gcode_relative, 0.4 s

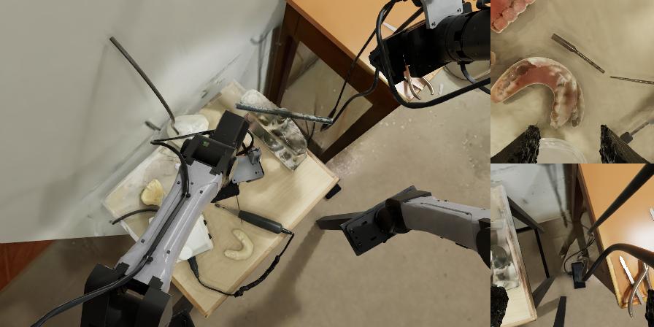R 282 -354 313, 49 -1 -87, 1 -100 2, 94. L 260 5 42, -1 2 -100, -99 15 2, 43. Camera 145 2 775, 17 -9 -98, -46 -89 0

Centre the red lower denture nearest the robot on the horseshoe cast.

T2 G91 G1 X2.0 Y-3.7 Z-8.5 A-0.2 B-0.2 C-2.4 S43.7
